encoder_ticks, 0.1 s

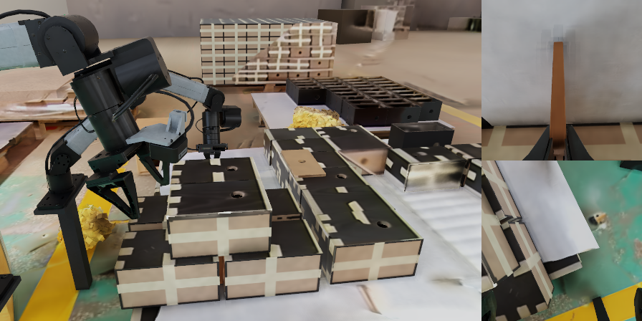R joints 1 90 97 -78 4 22, 338 -234 339, 33 -6 -94, -36 -93 -7, 94. L joints 20 143 119 -74 20 -69, 440 333 102, 0 -36 -93, 100 1 0, 9. Camera 436 -736 613, 8 91 -41, 100 -9 0
2058,3076,3157,1162,2090,2302,94,2278,3672,3406,1205,2270,1264,9

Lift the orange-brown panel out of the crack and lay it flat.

2085,3152,3209,1170,2123,2452,88,2258,3654,3365,1224,2294,1239,0
